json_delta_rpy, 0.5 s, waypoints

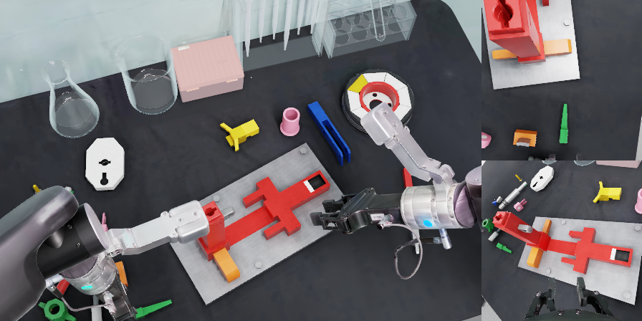R 435 -122 130, 37 67 -64, 55 -72 -43, 29. L 384 191 89, -3 -12 -99, -98 -22 5, 29. Camera 93 86 1089, 42 -10 -90, -23 -97 0

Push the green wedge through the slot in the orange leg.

{"right": {"position": {"x": 7.9, "y": -36.7, "z": 10.0}, "rotation": {"roll": 11.1, "pitch": -1.1, "yaw": 5.4}, "grip": 0.41}, "left": {"position": {"x": -6.0, "y": -3.7, "z": -40.0}, "rotation": {"roll": 6.9, "pitch": -1.8, "yaw": -5.2}, "grip": 0.40}}
